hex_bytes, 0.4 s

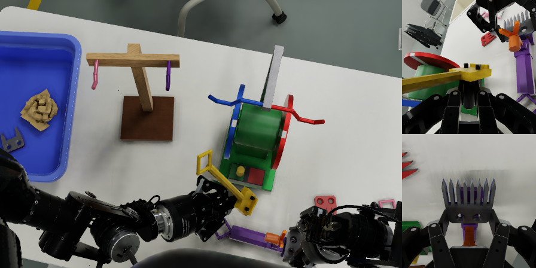R 185 989 133, -26 96 9, -27 1 -96, 62. L 67 911 213, 82 44 36, -5 69 -73, 17. Camera 1034, 0 93 36, 100 0 0

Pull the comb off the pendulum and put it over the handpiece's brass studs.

800800800800800800C0C800800800800800800FFF
